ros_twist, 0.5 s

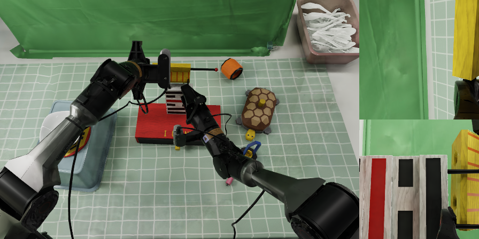R 398 -29 224, 88 47 -2, 2 1 100, 42. L 461 80 260, 68 -15 -72, -73 2 -69, 6. Camera 6 -30 848, 45 2 -89, 2 -100 -2

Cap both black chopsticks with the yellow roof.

right_twist: {linear: {x: 0.000, y: 0.000, z: 0.000}, angular: {x: 0.00, y: 0.00, z: 0.00}}
right_gripper: {position: 0.043}
left_twist: {linear: {x: -0.006, y: -0.003, z: 0.005}, angular: {x: 0.00, y: -0.01, z: -0.02}}
left_gripper: {position: 0.000}
